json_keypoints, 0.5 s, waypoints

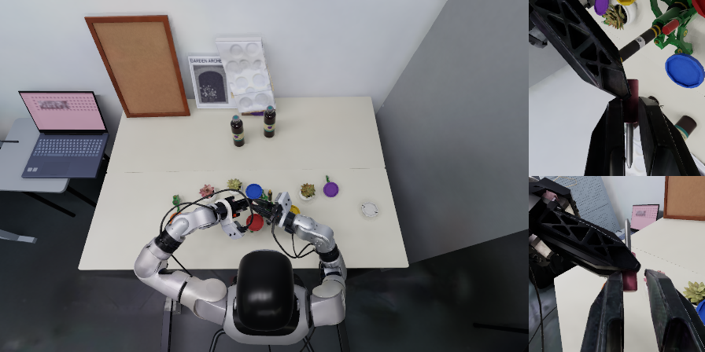R 287 49 232, 42 91 -1, 85 -40 -35, 17. L 290 69 236, 47 -64 -61, 1 69 -72, 10. Camera -9 14 1030, 44 1 -90, 3 -100 1
{"right": {"points": [237.2, -59.6, 232.7, 271.6, 56.7, 238.0, 303.0, 42.1, 225.2]}, "left": {"points": [232.7, 145.1, 309.4, 289.6, 79.2, 225.5, 289.5, 58.4, 247.1]}}

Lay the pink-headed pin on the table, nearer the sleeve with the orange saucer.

{"right": {"points": [226.5, -98.8, 198.2, 256.6, 18.7, 195.1, 287.4, 4.9, 181.7]}, "left": {"points": [234.1, 147.2, 307.1, 290.3, 77.3, 226.8, 290.5, 63.6, 241.3]}}
